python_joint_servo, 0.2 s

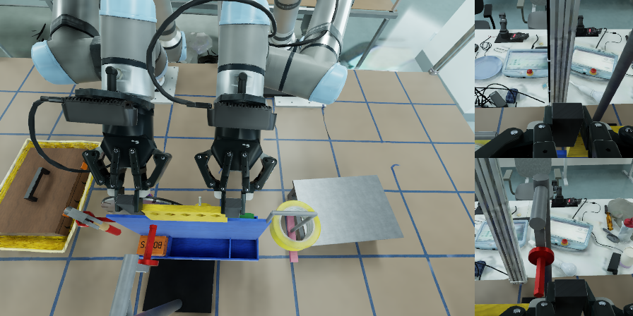R joints 101 -75 85 -155 -101 7, 744 -147 442, 81 -4 -58, -4 -100 1, 27. L joints -110 -113 -76 -27 104 -12, 749 26 445, 82 -4 -58, -4 -100 2, 27. Camera 860 13 813, -48 5 -87, 1 100 5
right.servo_j([1.767, -1.301, 1.486, -2.711, -1.770, 0.115])
right.gripper.move(0.027)
left.servo_j([-1.928, -1.976, -1.319, -0.478, 1.814, -0.205])
left.gripper.move(0.027)

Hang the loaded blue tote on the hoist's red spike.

right.servo_j([1.765, -1.290, 1.475, -2.713, -1.767, 0.113])
right.gripper.move(0.000)
left.servo_j([-1.925, -1.988, -1.309, -0.481, 1.811, -0.202])
left.gripper.move(0.000)
